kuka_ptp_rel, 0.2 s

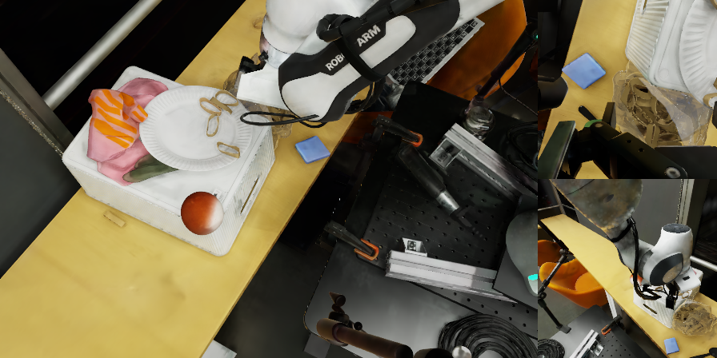R joints 15 18 -15 -134 9 161 64, 553 -13 241, 15 -3 -99, 94 32 14, 88. Camera 333 414 945, 19 -36 -91, -88 -47 0

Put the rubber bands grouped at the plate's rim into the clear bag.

PTP_REL {A1 0.58, A2 1.91, A3 -0.79, A4 5.11, A5 0.86, A6 -3.15, A7 4.71}
GRIP(87.8)
